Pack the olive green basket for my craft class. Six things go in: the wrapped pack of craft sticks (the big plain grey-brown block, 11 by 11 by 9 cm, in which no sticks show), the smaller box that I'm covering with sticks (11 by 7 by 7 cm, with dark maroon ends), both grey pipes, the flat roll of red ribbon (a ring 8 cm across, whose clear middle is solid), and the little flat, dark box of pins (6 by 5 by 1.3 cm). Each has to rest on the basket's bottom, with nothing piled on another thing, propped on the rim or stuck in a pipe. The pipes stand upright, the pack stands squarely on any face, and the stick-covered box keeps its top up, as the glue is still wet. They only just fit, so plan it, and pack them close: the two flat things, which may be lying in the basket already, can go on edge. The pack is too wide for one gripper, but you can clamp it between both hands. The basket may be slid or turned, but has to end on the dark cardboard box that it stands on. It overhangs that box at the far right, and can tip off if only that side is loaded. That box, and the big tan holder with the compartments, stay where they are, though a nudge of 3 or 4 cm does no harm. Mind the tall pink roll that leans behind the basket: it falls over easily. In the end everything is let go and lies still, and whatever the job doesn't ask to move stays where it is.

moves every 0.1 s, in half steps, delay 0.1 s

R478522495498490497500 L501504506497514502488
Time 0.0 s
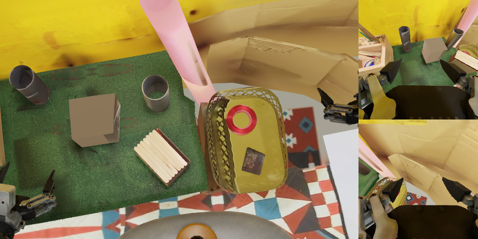C577 R588737325470560574592499539092e638689184 L429736279514557581599498484093e436681131

R456546490496480493500 L503506512493526504488
R430574483492468491500e555450569 L498508523489538509471
R415590478491460489500e560446595 L500510526486548511477e349458579
R415600470488456489500 L498508534486552511465e341444600
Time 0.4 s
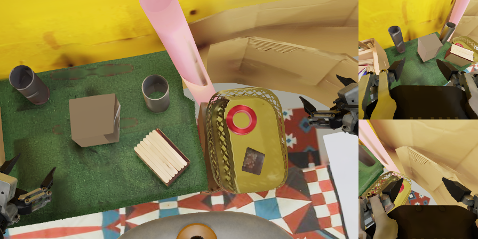C577 R577746324461564566584496554092e644685192 L431737282529562573593500462072e420679138

R416600468485456491500 L499510536486552511475
R417596469485454491500 L501508542488550510464
R417594469486452490500e489538595 L504506547490550511475
R429584474485458488500e479544584 L508508547490552511468
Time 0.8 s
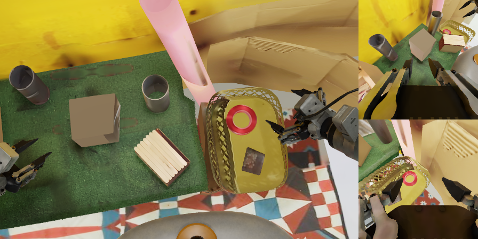C577 R559765317447572544562497579092e648685211 L434738289549571551571501430033e392667163

R437572478488466489500 L509508549491552508479
R453548489492476491500 L508512550493552507482
R466536491493482493500 L505518549495552508492
R485516498498492497500 L501520539497546507500
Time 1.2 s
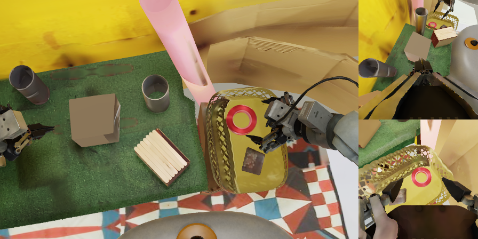C577 R548778313445579526542500591092e643693223 L438738299561575526539501408001e378648196

R493506500 L500524531496540505500
L498522520497528502500
Re506488510 L497512518499518503500
Re506488510 L496508509499508503500
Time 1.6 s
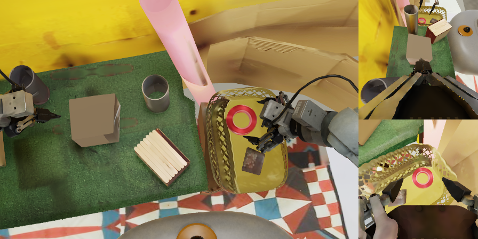C577 R547779313445580524540500591092e642694225 L440742305564576509513500401000e380633224

L499502506
hold
hold
hold
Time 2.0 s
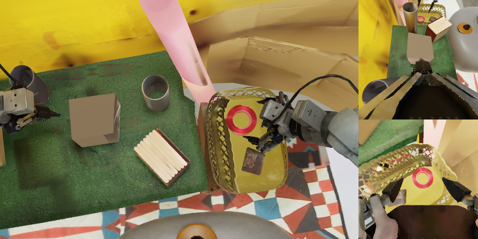C577 R547780313445580524540500592092e643693226 L439742305564577507511500401000e381633227

R493524504499502498500
R488546510497504495500
R481556507
R481552512
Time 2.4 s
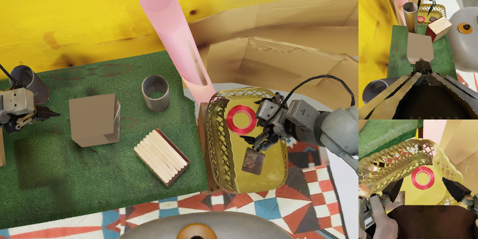C577 R545785314447581524541500591092e640697228 L439742306564577507511500401000e381633227

R488544510
R490534506
R493522504
R495516503e499500513
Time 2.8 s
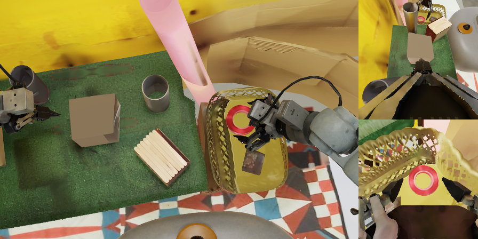C577 R543793316447581524542500591092e636702230 L439742306564577507511500401000e381633227

R494512499500500500472e501496513
R499510494497498499472
R497508488497498499477
R494512480496498500489
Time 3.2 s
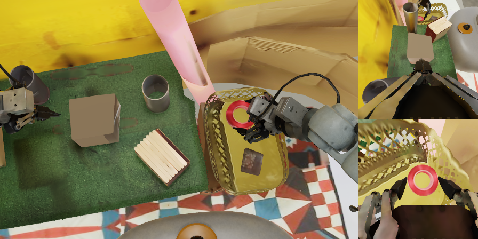C577 R543793319448581526542498591074e636702232 L439742306564577507511500401000e381633227

R496514479496500500493
R496514479496498500493
R496514479496498500493
R496514479
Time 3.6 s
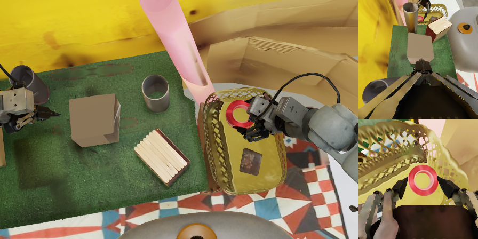C577 R543793319447581527542498591072e636701232 L439742306564577507511500401000e381633227

R496514479
R496514479
R498506485494500499514
R497498492494500499507
R497492492496498500507
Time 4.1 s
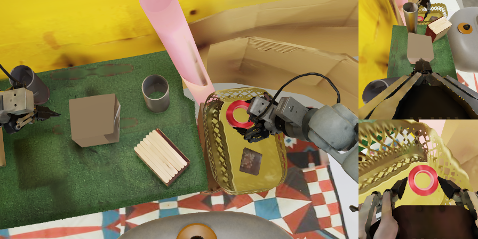C577 R543793318448581525542499591077e636701232 L439742306564577507511500401000e381633227

R497484499
R500480496
R500476496
R499468494500500500507
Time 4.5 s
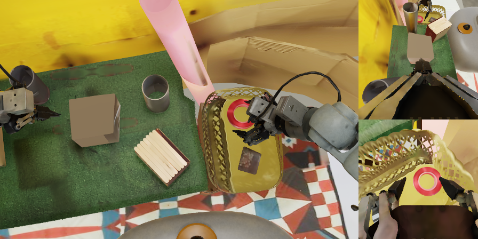C577 R542790317447582524542501591081e637700232 L439742306564577507511500401000e381633227

R497462492500500500507e519474504
R501460487504510510505e528466480
R507464481507520519500
R515468472506534525500
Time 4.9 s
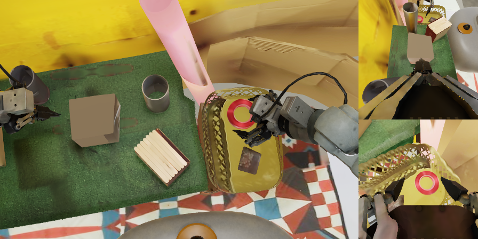C577 R542783316444578528547501588087e641696229 L439742306564577507511500401000e381633227

R517462475508544528500
R513466480508550524500
R511474484504554518500
R499478494503556512500
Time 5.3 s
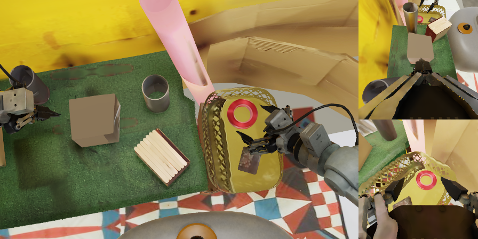C577 R546777313446566552573506568087e643693213 L439742306564577507511500401000e381633227

R494484499500556507500
R488490503495556503500
R487498506493556500500
R481504507488554496500
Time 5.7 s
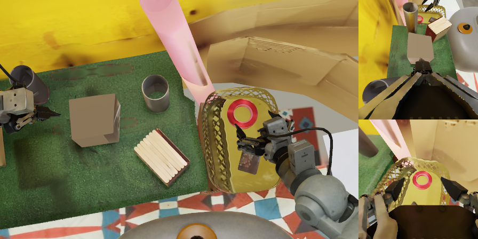C577 R548776313471566569594508533087e632705200 L439742306564577507511500401000e381633227

R477512505484552493500
R476508508484544493500
R478514502481536493500e390564529
R485512502485526495500e437538542
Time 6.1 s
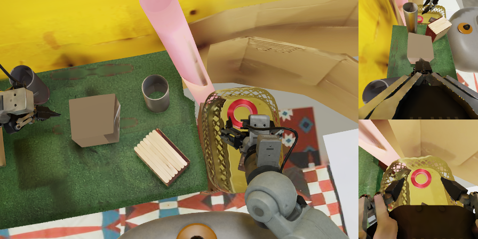C577 R546778313500575566600503497087e607723196 L439742306564577507511500401000e381633227

R486508504491516496500
R494506501494508499500
R493502500e497502511
Re509498511
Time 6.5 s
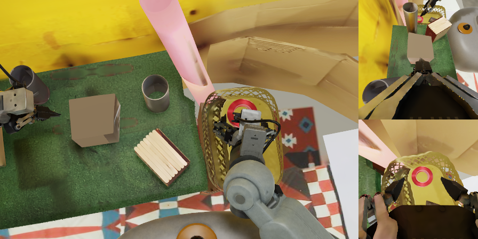C577 R544780314508579561599501486087e598728201 L439742306564577507511500401000e381633227

hold
hold
hold
R502524511497512499500
R507548522497524499500
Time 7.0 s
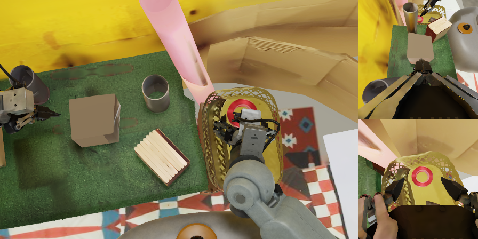C577 R544781314509579561599500485087e598728203 L439742306564577507511500401000e381633227

R506558525498516501500e487510539
R509556522e518500543
R511542521
R504534514
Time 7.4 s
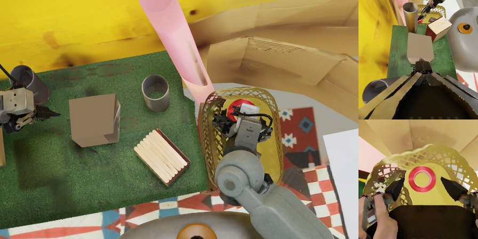C577 R545790319514580559597501476087e596730208 L439742306564577507511500401000e381633227

R504522510
R504514507e514496522
R500508504500500500477e517496523
R502504503499500498477
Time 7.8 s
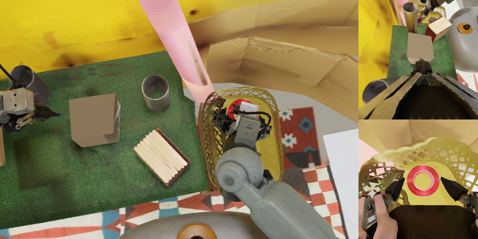C577 R546794320514580559597501476085e597730211 L439742306564577507511500401000e381633227

R500502500499500498482
R500502500500500500489
R499502498500500500489
R499502498500500500489
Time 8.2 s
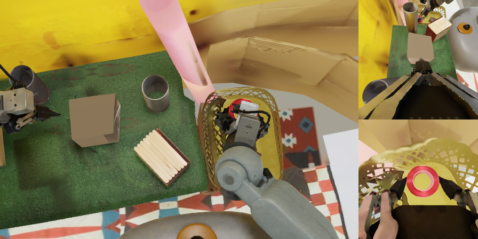C577 R546795321514580559597500476077e598729213 L439742306564577507511500401000e381633227

R499482498
R499462498
R501450502513490501490
R505452504526480500490
R512456493537470498490
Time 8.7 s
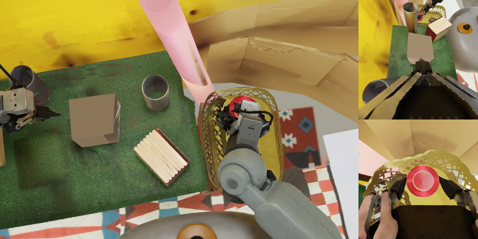C577 R546788321512576564598501481077e603727211 L439742306564577507511500401000e381633227

R506448491544462498490
R509452487541456493490
R505458490539452490490
R506462494536452487490
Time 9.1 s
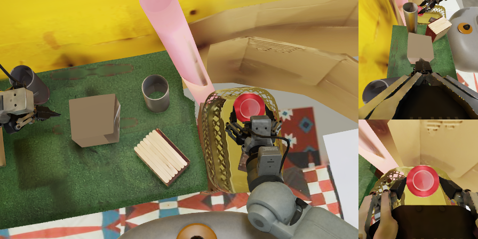C577 R547778321492553584600501509077e624715208 L439742306564577507511500401000e381633227

R509470492533452481490
R508472495531452478490
R508476497532454475490
R507476503532454473490e537454522
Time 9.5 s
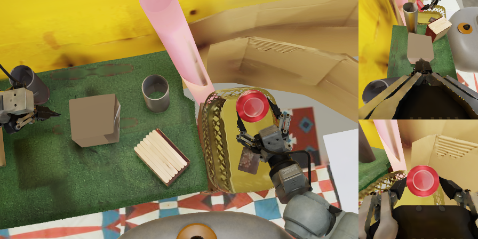C577 R548770320467533588589482541077e638701211 L439742306564577507511500401000e381633227

R507482503531456471490
R510482508531460466490
R505484508532460464490
R503486508530462462490
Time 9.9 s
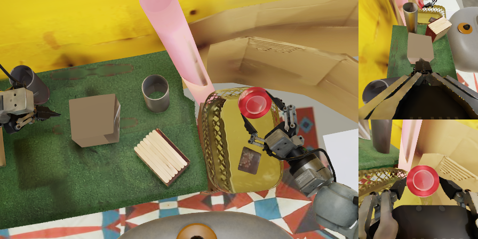C577 R548765321445524580566453559077e644692216 L439742306564577507511500401000e381633227

R504490507529464460490
R500490507531466459490
R501490509532466461490
R499494510531468459490
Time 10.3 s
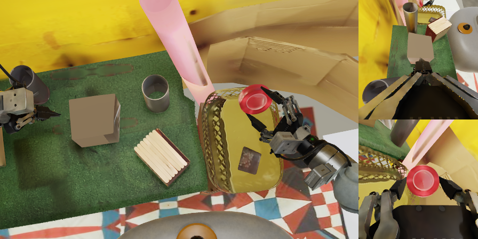C577 R547763322432525569532425558077e647686221 L439742306564577507511500401000e381633227

R502496511532468456490
R498496508529470456490
R499498510528472454490
R494494509528470454490
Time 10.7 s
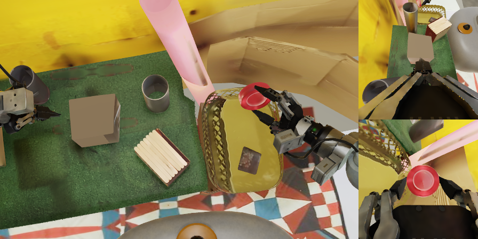C577 R547763323427534559492410543077e649682226 L439742306564577507511500401000e381633227

R494494509527472452490
R494494509526474451490
R489492505523474450490
R490490506522478448490
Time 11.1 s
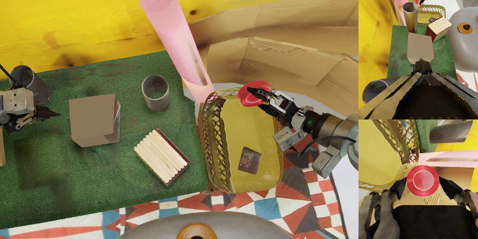C577 R546764324431551552453414521077e650678229 L439742306564577507511500401000e381633227

R492490505522482448490e496504509
R487490501522484448490e492516510
R485488502522486448490
R482488502524488447490
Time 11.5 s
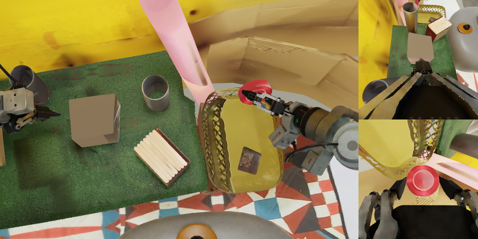C577 R547765325449568553421439502077e649679232 L439742306564577507511500401000e381633227

R483490499523490446490
R481492496522492448490
R480490498525494449490
R483494496526498448490
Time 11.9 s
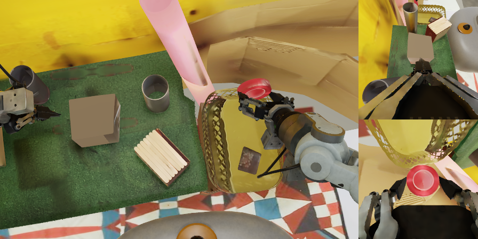C577 R547764326476573564403478490077e643688238 L439742306564577507511500401000e381633227

R482494495527500450490
R484498493523502457490
R489502493520502464490e438568506
R493502497515500472490e454550494
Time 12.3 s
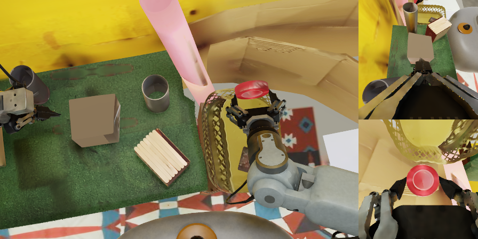C577 R546763326502563577402515490077e631703243 L439742306564577507511500401000e381633227

R496508493509500480490
R500504500506502491490
hold
hold
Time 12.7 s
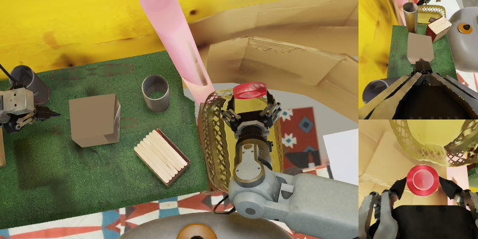C577 R545764326509558581404527492077e625709242 L439742306564577507511500401000e381633227

hold
hold
R498514501
R498528501
R499548503
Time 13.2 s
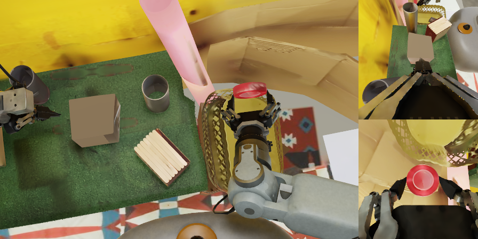C577 R545765326509557581404526493077e625710242 L439742306564577507511500401000e381633227

R500556504e485522476
R502562503e483524473
R504566502
R504558507
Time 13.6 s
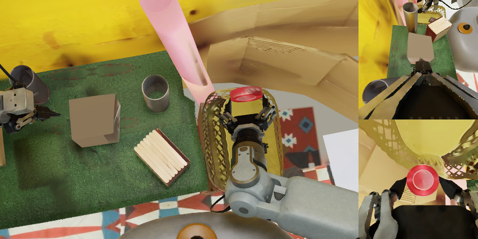C577 R544776327509557581404526492077e622713239 L439742306564577507511500401000e381633227

R503552505
R501538502
R501530502e489512486
R501518502e492512484
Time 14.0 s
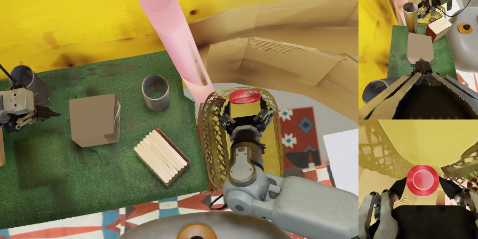C577 R545785328509557581404526492077e620715238 L439742306564577507511500401000e381633227

R503512501
R502504503
hold
hold
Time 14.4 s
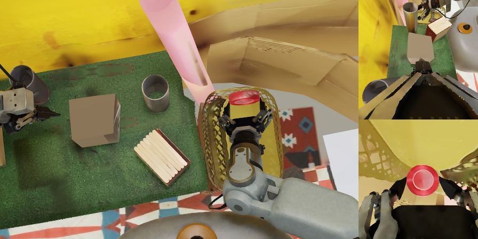C577 R545787328509558581404527492077e619716236 L439742306564577507511500401000e381633227

hold
hold
R498498501500500500514
R500498500500500500511
R500500500500500500508
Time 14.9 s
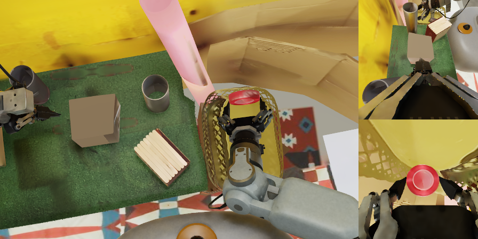C577 R545787328509558581404527492081e619716236 L439742306564577507511500401000e381633227

hold
hold
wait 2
R500480493
R499462487
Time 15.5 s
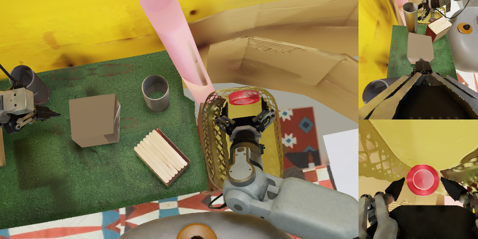C577 R545786328510558581404527492087e619716236 L439742306564577507511500401000e381633227

R495434477
R495418470
R498420471495492515500e547470470
R503432475492484524500e576440467
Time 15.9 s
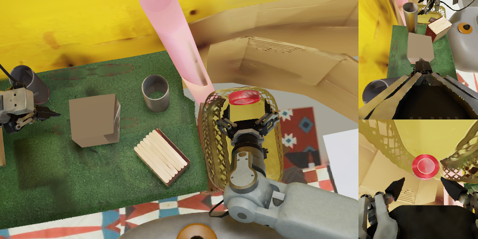C577 R544774323508559581404525491087e624712235 L439742306564577507511500401000e381633227

R518424472486478535495
R515412467483472544495
R520406468481474545493
R515416464477474543495
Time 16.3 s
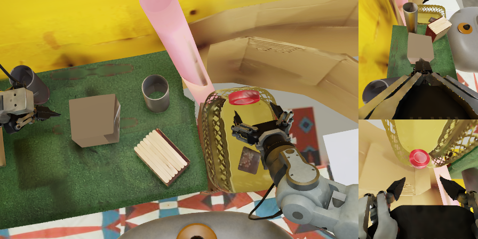C577 R546760316477566571404495474083e644689229 L439742306564577507511500401000e381633227

R515430460471480540494
R517442459467486537500
R513466457460496527494
R515490455452506518500
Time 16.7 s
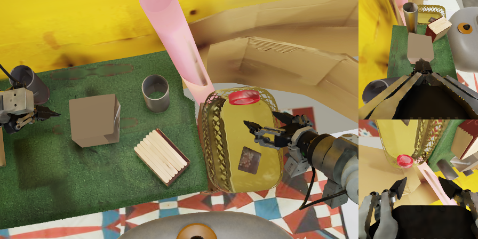C577 R547748306449570550414460468076e656658227 L439742306564577507511500401000e381633227

R504516457452516502494
R503536460454522487500
R486550459460524478495
R485560465466526469500
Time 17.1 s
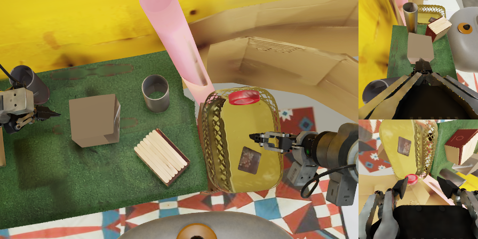C577 R550754297457585529410456496070e654662229 L439742306564577507511500401000e381633227

R479572463469526465500e427678548
R480582465469524463500e406664561
R482580471474522467500
R488574477478520469500
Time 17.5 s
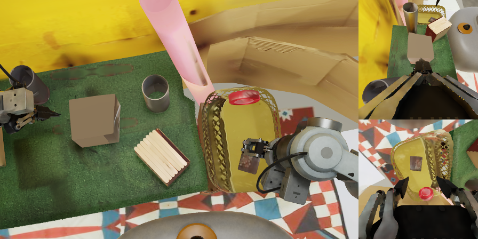C577 R548769290486598514404483521068e641692238 L439742306564577507511500401000e381633227

R494558483485514476500e448532563
R494544487489508483500e473490574
R503522498496504490500
R503508501
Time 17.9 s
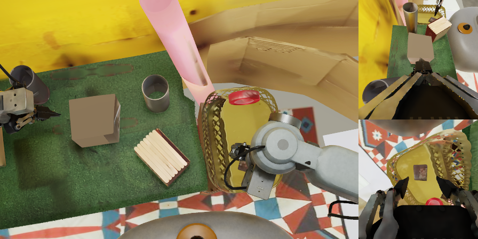C577 R547779287501600505405500531068e631700249 L439742306564577507511500401000e381633227

hold
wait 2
R504514502510498496500
R504528502519496493500
R500544488510496496500e498496508
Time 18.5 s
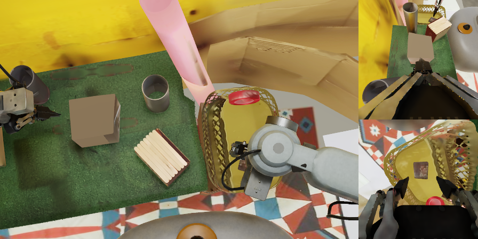C577 R548781289504599511405500531068e630699251 L439742306564577507511500401000e381633227

R494552487e498492515
R508544502
R508536502
R502526499
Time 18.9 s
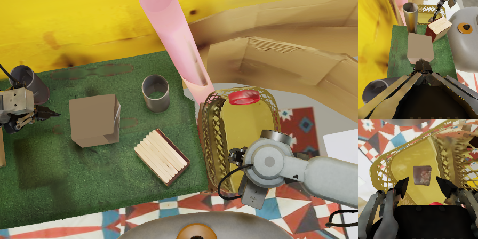C577 R548790287504599514405500530068e630699252 L439742306564577507511500401000e381633227

R500518496e496492517
R498510497499500498468e498486523
R501504502499500498468
R501502502500500500475
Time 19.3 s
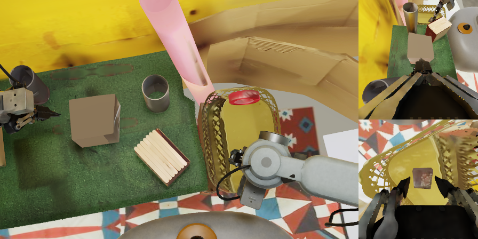C577 R548793287505599513405501530054e630698254 L439742306564577507511500401000e381633227

R499502498500498500489
R501502497500498500489
R501502497500500500489
R501482497
